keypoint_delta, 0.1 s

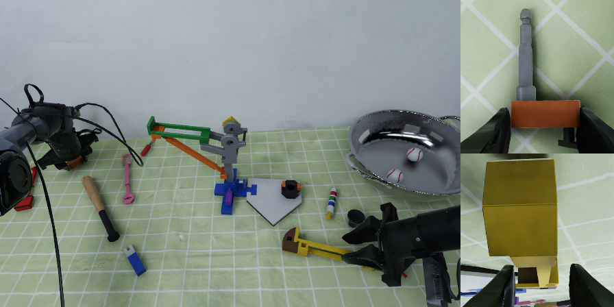R 188 498 243, -65 73 21, -33 -2 -94, 32. L -453 529 532, -30 90 31, 73 0 69, 41. Camera 547, -5 70 71, 100 7 0

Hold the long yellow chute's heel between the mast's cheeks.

R497509501499501494502501502 L500500500471500472529500528
